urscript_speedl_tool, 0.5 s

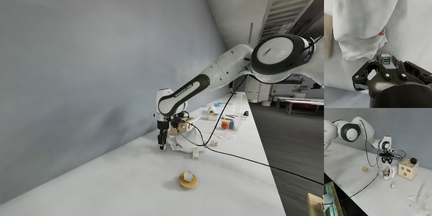R 13 368 663, 0 100 -1, -27 -1 -96, 50. Camera 391, 0 19 98, 100 -2 0

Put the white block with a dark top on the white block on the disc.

speedl(in_tool([-0.001, 0.000, 0.001, 0.00, 0.00, 0.00]), a=5)
rq_move(110)
